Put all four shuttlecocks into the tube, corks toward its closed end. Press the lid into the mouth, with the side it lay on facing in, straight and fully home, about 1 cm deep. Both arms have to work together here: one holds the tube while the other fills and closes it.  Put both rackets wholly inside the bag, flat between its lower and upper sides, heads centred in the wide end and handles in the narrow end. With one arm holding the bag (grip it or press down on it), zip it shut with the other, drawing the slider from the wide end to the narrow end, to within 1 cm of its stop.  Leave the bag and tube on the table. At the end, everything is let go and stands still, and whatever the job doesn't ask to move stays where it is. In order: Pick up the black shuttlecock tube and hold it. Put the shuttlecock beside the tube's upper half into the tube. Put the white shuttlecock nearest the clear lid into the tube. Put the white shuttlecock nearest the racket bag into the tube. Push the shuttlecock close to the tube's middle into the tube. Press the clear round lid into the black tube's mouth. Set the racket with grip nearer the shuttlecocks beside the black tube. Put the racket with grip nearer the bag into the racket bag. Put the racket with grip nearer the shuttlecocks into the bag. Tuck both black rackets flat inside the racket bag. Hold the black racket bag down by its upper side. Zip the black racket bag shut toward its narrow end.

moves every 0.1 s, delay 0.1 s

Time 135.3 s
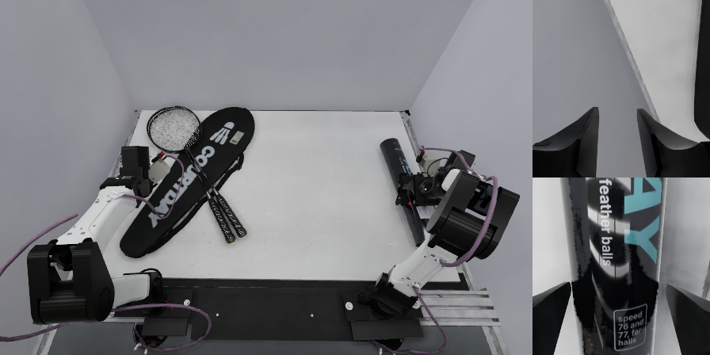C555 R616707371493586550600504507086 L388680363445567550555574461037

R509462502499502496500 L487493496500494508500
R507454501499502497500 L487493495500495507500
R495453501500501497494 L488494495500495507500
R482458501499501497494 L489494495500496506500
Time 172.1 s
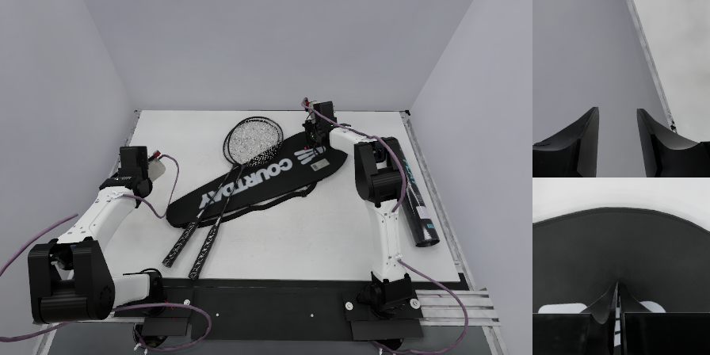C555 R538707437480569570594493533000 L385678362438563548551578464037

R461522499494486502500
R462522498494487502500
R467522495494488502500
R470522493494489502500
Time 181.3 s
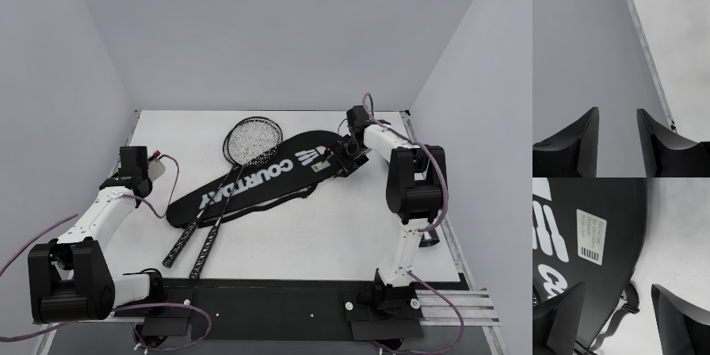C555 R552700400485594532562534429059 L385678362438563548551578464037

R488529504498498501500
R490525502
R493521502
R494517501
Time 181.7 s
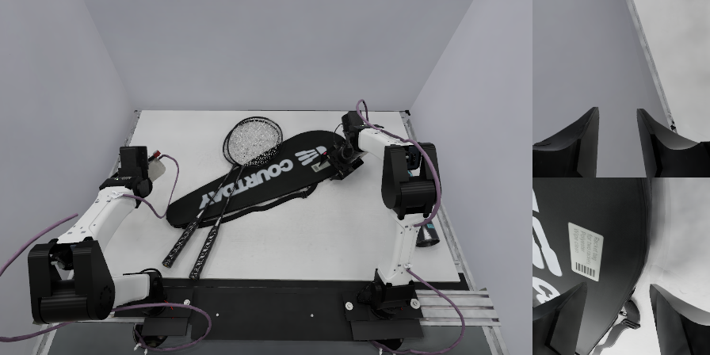C555 R550707401485594531562533429056 L385678362438563548551578464037

R494515500
R493512502
R491511503
R487510508499497501500
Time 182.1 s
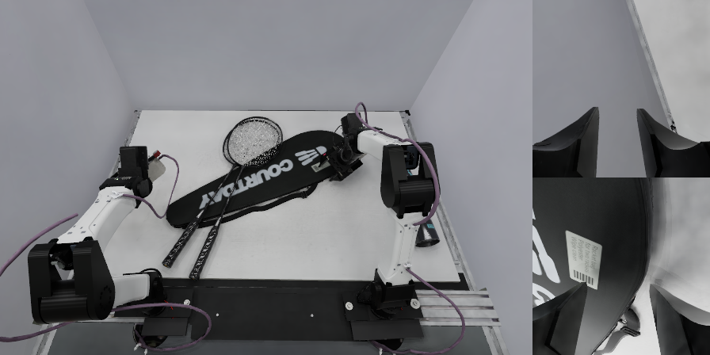C555 R550709401485594531562534429056 L385678362438563548551578464037

R483507514500495501500
R478505520501494501500
R476505522501492501500
R474505521501492501500
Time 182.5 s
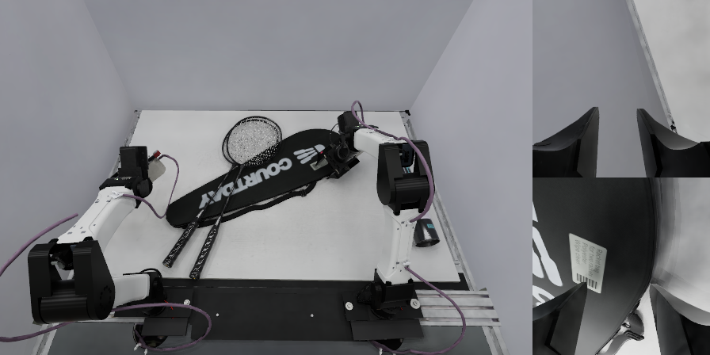C555 R548709405484593532563535430056 L385678362438563548551578464037

R474506520500491501500
R475506518500491502495
R474506517500490502495
R474506515500490502495
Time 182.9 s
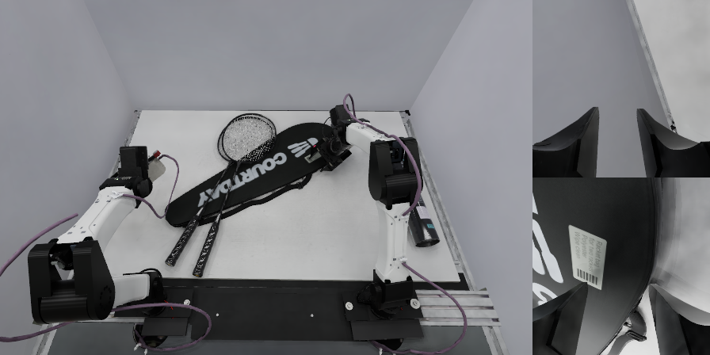C555 R543709413482592534566537435053 L385678362438563548551578464037

R472506515501489502500
R470505513502489503500
R469505512502489503500
R469505511502489504500
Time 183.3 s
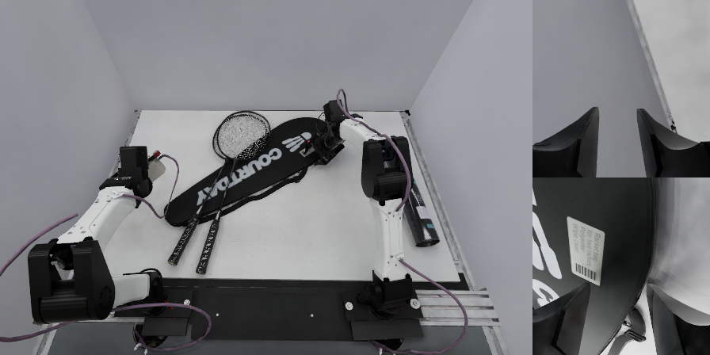C555 R538709419480591536570539440050 L385678362438563548551578464037

R469505512502489504500
R473505508502490504500
R475505505501491504500
R477505503501491503500
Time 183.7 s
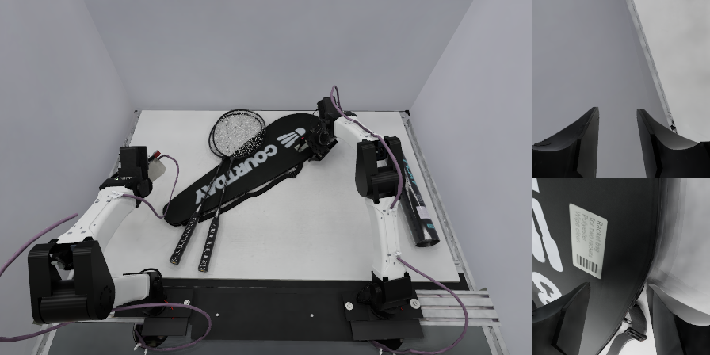C555 R533709423477589539572543445050 L385678362438563548551578464037

R477505505501492503500
R478505504501492503500
R479506503501492503500
R480506502501492503500
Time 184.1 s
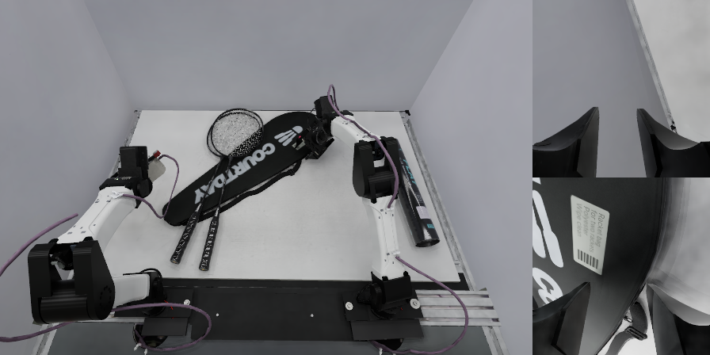C555 R530709425475588540573544448050 L385678362438563548551578464037

R480505503501492503500
R481505502500493503500
R483506501500494503500
R485506498499494502500
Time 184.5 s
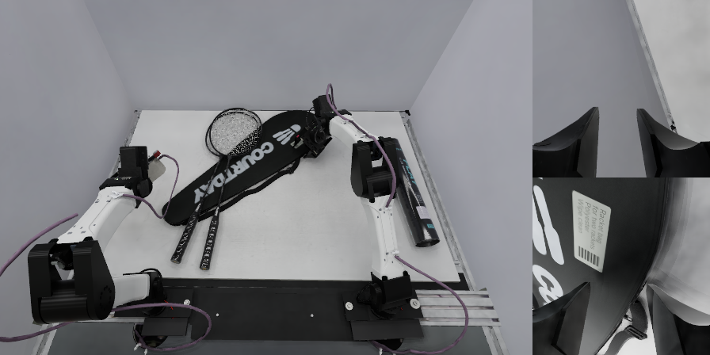C555 R528709427473587540574546450050 L385678362438563548551578464037

R487506497499495502500
R487506497499495502500
R487506497499495502500
R488506497499495502500
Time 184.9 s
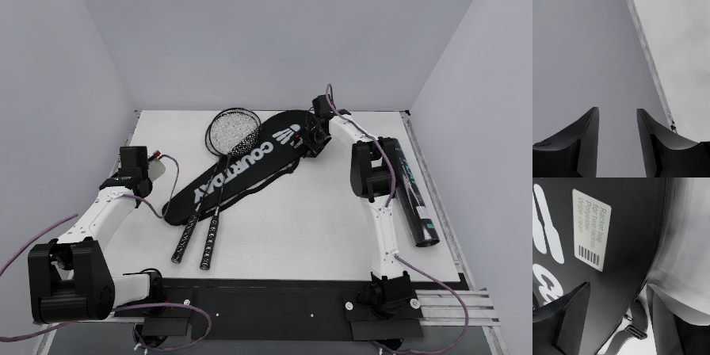C555 R527709427472587540574546452050 L385678362438563548551578464037

R490506497499496501500
R494506496498497501500
R497506496
R500506496
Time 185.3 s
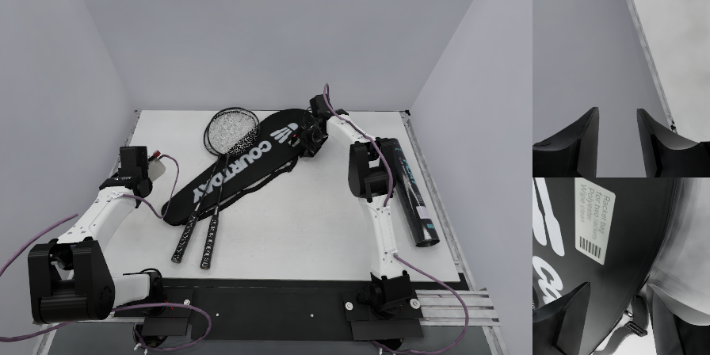C555 R525708427469586540575548455050 L385678362438563548551578464037

R501506496
R502506496
R501506496
R501506496
R501506496
R501506496
R502506496
R502506496
R501506496
R504504495 L503503501498500498500
R506503493 L505505503496501496500
R511495490 L511510508491502490489
R515487486 L516514513488503485489
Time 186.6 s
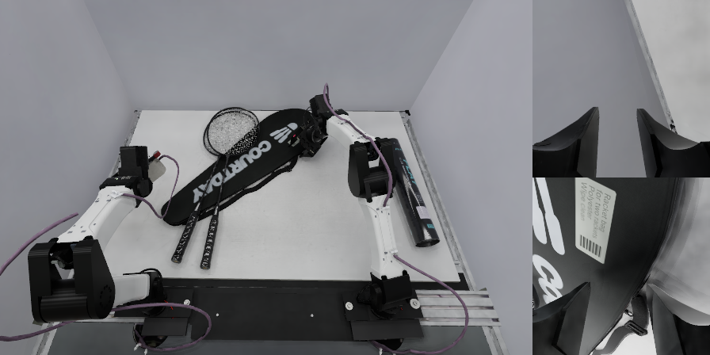C555 R524708427468586540575548455050 L385678362439564546552577462036

R518473483 L521518516485504481483
R521459482 L524523514483505479490
R520459488 L520520506486504484494
R513453486504500497500 L521520504485504483492
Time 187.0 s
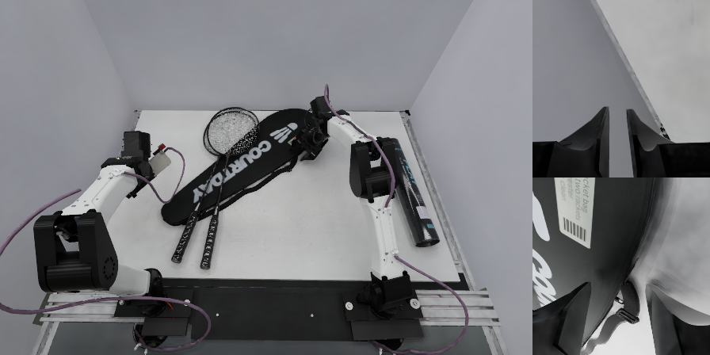C555 R525709422468589533576545454049 L390682368451577540560563452018

R506445485508498497500 L522520504484504482492
R498445478510496495500 L524520509482504480491
R490445478513494495500 L525523510482503478500
R489451486515495495500 L521520501484502482500
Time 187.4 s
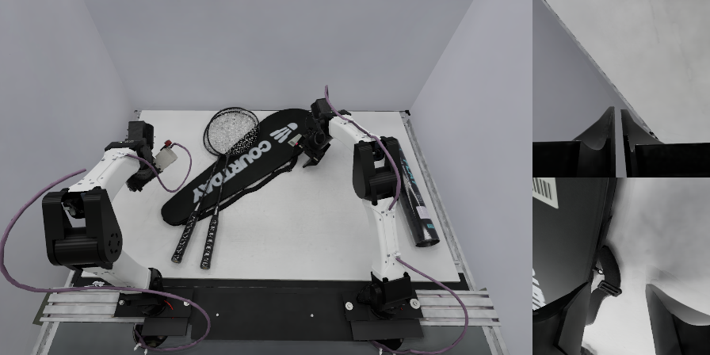C555 R526706412470592526579539454049 L395686373464588530566547441005

R488457486515494495500 L520518499484500482496
R490461489516495494500 L520517499484499481500
R496462496516497495500 L517513501486498484500
R492459494517496496500 L518516500485497483500
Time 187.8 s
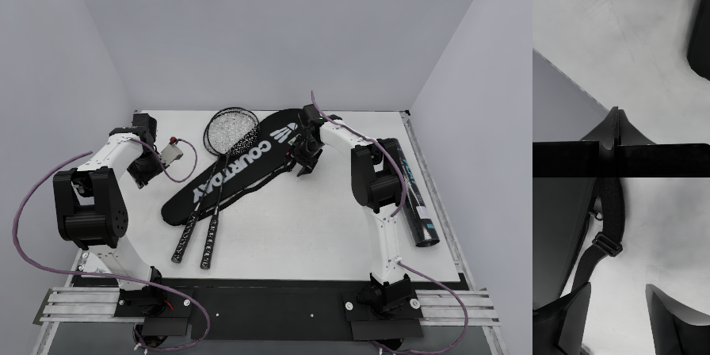C555 R518705398474594522587533463049 L400691377479596518571527436000

R488457493518496496500 L521517498483496481500
R492459497517497497500 L518513498485496483500
R489459494517496497500 L519515498484496482500
R487461493517496497500 L521516496482496481500
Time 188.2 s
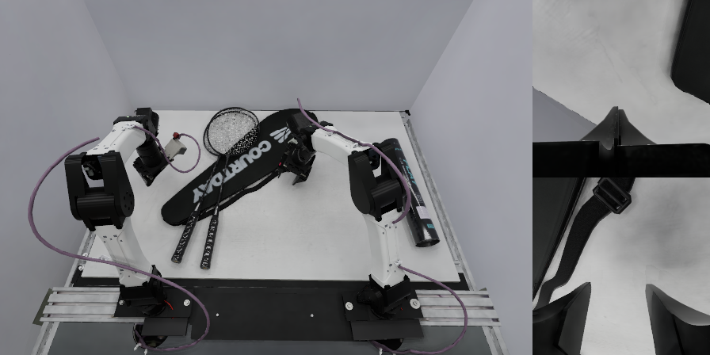C555 R513704390476595522591530471049 L404696381491599507575511435000

R493463497516498497500 L519512495484496483500
R489463493516497497500 L521514496483496482500
R487463491516496497500 L522513493481496480500
R492464495515498498500 L520509494484496482500
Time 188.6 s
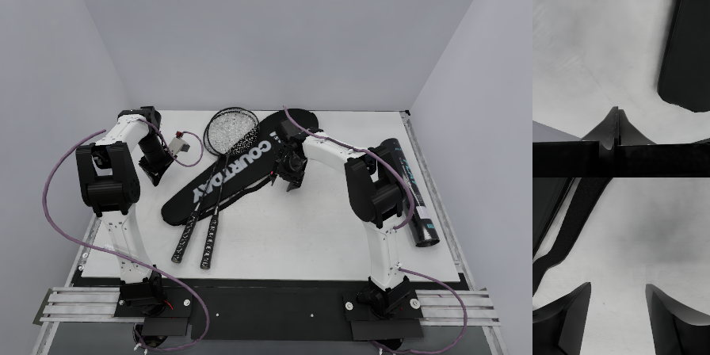C555 R508703381480595522595524480049 L408700384504600496577494437000

R488464492515497498500 L520513492485496483500
R487464490515497497500 L521514485485496484500
R492466494514499498500 L519509487487497487500
R489466488514498498500 L517513487490497490500
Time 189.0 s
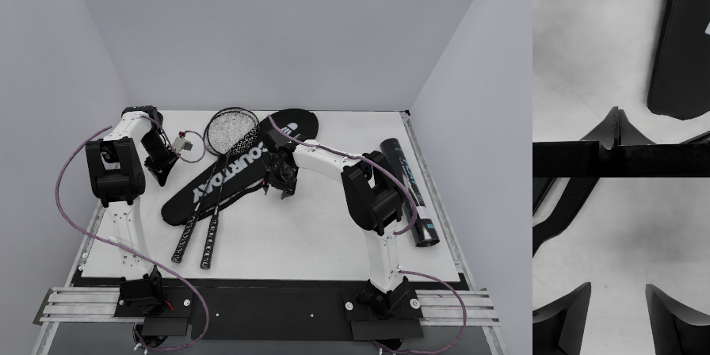C555 R503703374483596524597521488049 L411704385514598488577481439000

R489467486513498498500 L517516484492498492500
R493467492513500498500 L515514484493498493500
R489467488512499498500 L517516483494498494500
R488468486512499498500 L518514485495498495500
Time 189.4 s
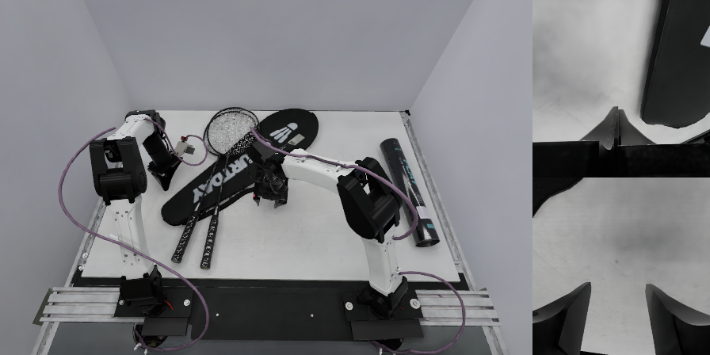C555 R496702364486596524599514499049 L413708383518597483577475442000

R492467492512501499500 L517512486496499495500
R488467489512500500500 L521506485497499495500
R486466487512499500500 L523501485498498495500
R488465494512501501500 L521497485498498495500
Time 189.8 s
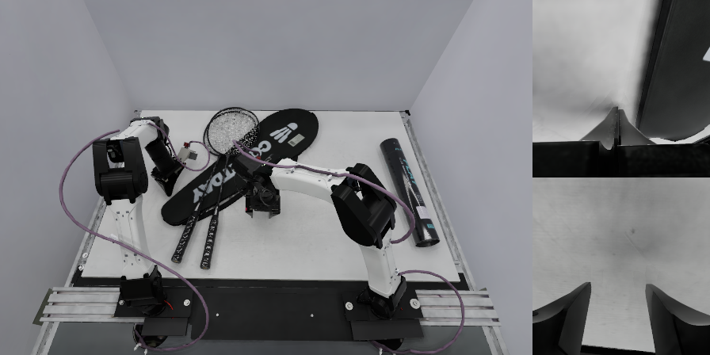C555 R492703354491597524599507507049 L416712381519597482578474443000

R484464490513499501505 L523497481497497494500
R481464490513499501505 L524497479496495493500
R483464497513501502500 L523497480496496493500
R480466493512500502500 L525496477495495492500
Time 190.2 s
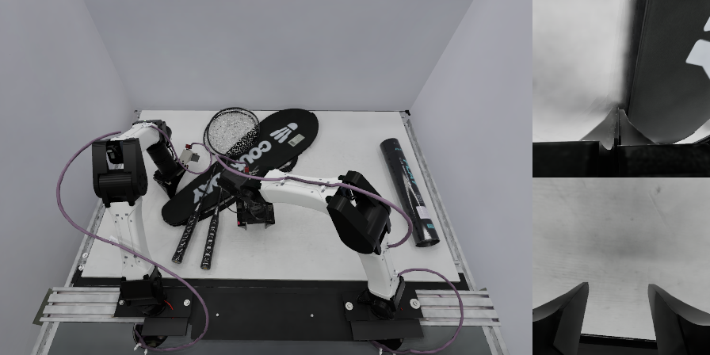C555 R488702345494597525599502515053 L418712378520597483579474444000

R480471490511500500500 L528496475495494492500
R483474493511500499500 L531496470494493491500
R485478495510501500500 L534496469493493491500
R493480505509503501500 L534496470494492491500
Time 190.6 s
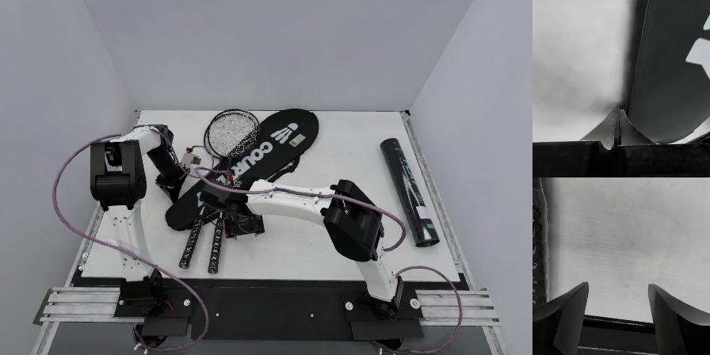C555 R481699335495596528597498524053 L423712372523596482581471449000

R498479515509506503500 L534496471495492491500
R498477520509506505500 L533496472495492491500
R497477521509506505500 L532496474495492492500
R496477520508506506500 L528496479496494493500
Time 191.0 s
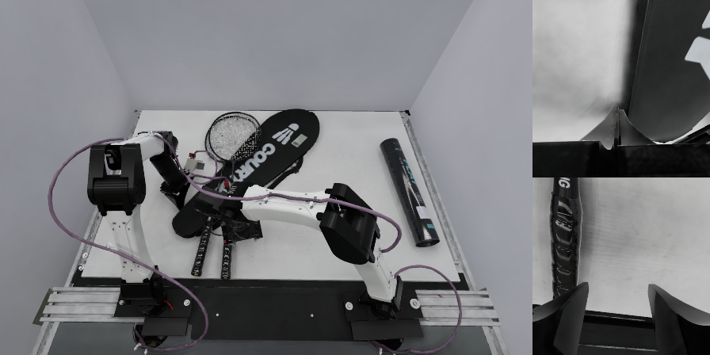C555 R481699334498596528597495524053 L428712367526595482583469454000

R496477520508506506500 L525495481496494493500
R496479518508505506500 L523495482496495493500
R497482513506504505500 L521495483496495493500
R498484510504503505500 L521495483496496493500
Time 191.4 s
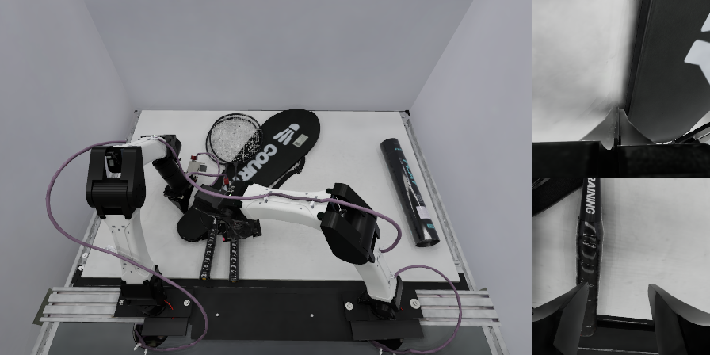C555 R481698336498595532598495521053 L432712364528595483585468458000

R497485508503502505500 L520495484496497493500
R497489505502501504500 L520495483496497493500
R497496502 L520495483496497493500
R497501499 L518495484496498494500
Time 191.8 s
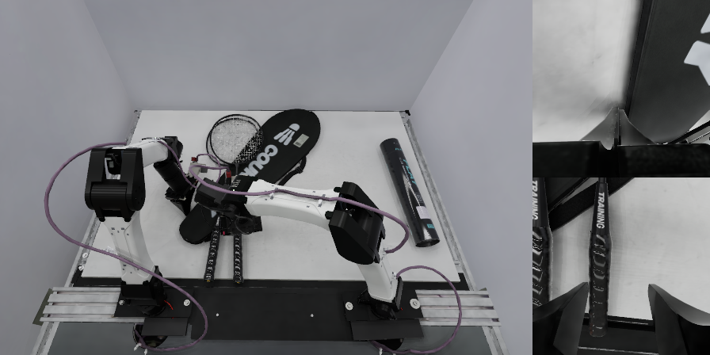C555 R481693339495593536598498518053 L434712362529594484586467461000

R498504498 L516495486496499494500
R499504498 L514495488496499494500
R499504498 L513495488496499494500
R500504498 L513495488496499494500
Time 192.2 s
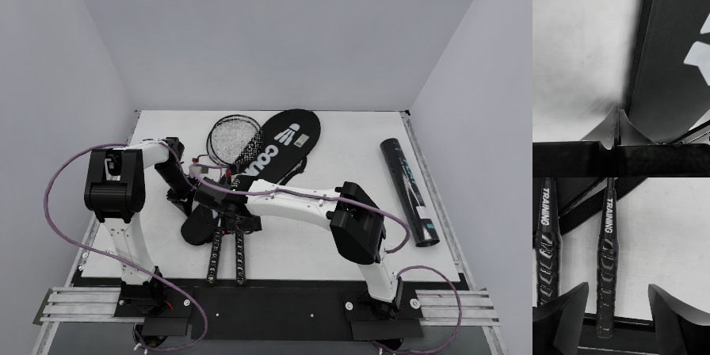C555 R480693339494593536598499518053 L435712361529594484586467462000

R500504498 L513495488496500494500
R500504498 L511495489496500495500
R501504498 L508495492497500496500
R500504498 L504495495
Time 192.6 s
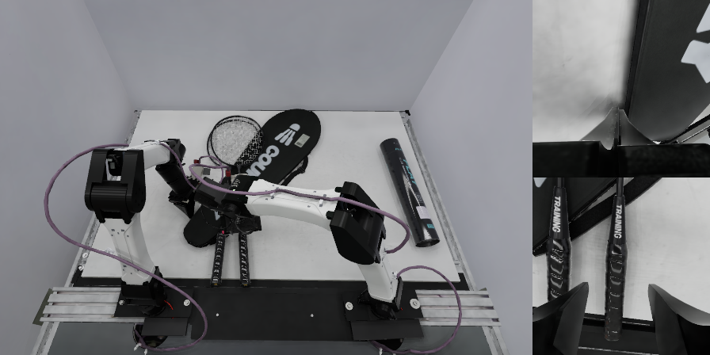C555 R480693339494593536598499518053 L438712359534593482585462462000

R501504498 L501496497
R501504498 L499497498
R501504499 L498498499
R501504499 L498500500
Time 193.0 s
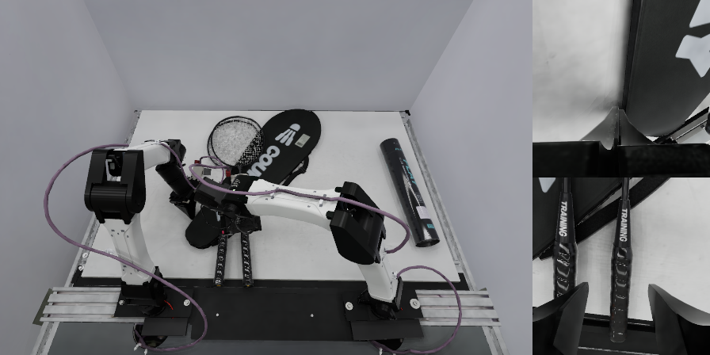C555 R480693339494593536598499518053 L439711358536591481584460464000

R501504499 L497501502
R501503498 L497501502
R501503498 L497501502
R501503499 L498501502
R501503499 L498501502
R501502499 L498501501
L498501501
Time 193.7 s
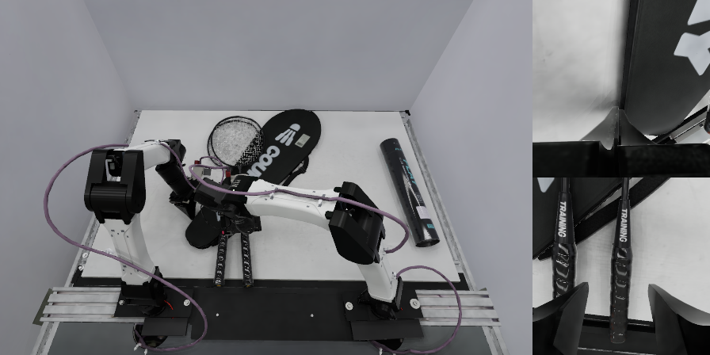C555 R480693339494593536598499518053 L439711358536591481584460464000

L498501501
L498501501
R501505499 L498501501
R502510498
R502521497500501500500
R503528497
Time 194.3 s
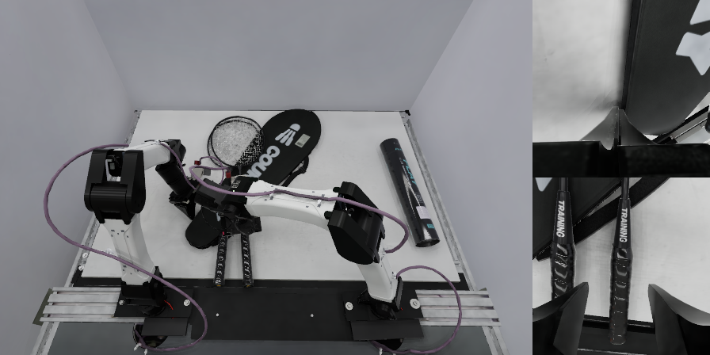C555 R481696338495593535598498518053 L438711358535592481584460464000

R501523498
R498520500501502501493
R495517501501502502493
R496517501501502502494
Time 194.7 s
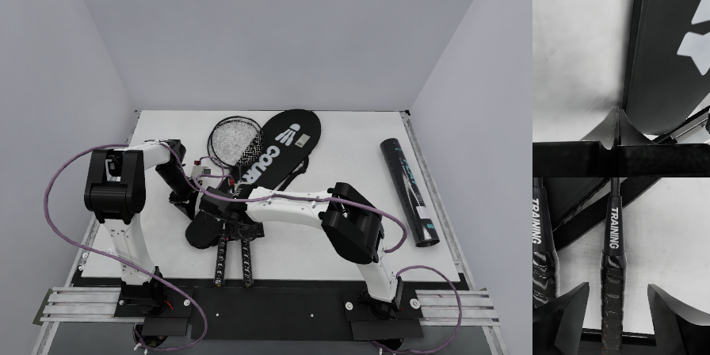C555 R482702338496594535598497518050 L438711358535592481584461464000

R498516499
R498513499
R497511500
R497511500
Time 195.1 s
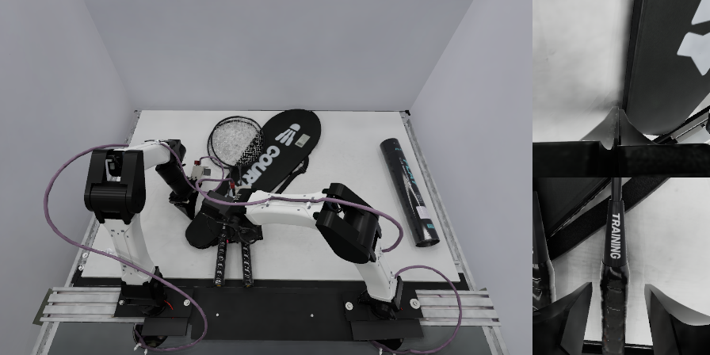C555 R482707338495593535598498517047 L438711358535592481584461463000

R499512499
R499509499
R500508499
R499507499
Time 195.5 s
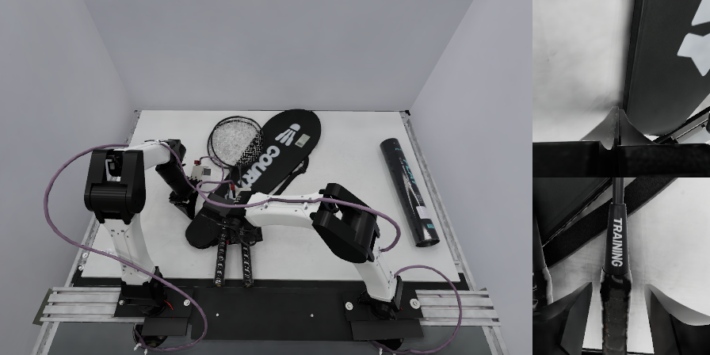C555 R481709338495593535598498517047 L438711358535592481584461463000

R500506499
R500505498
R500504499
R500503499
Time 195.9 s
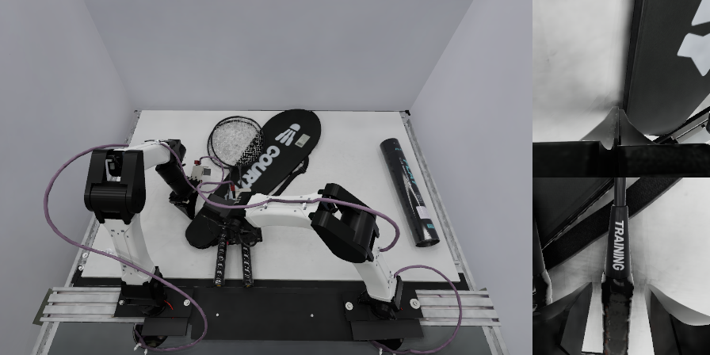C555 R481710338495593535598499517047 L438711358535592481584461463000

R500503498
R501503498
R501502498
R501502499
R500500499
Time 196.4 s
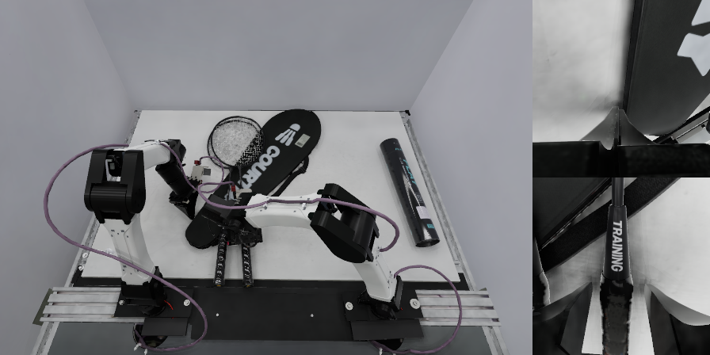C555 R482711338495593535599499516047 L438711358535592481584461463000

hold
hold
hold
hold
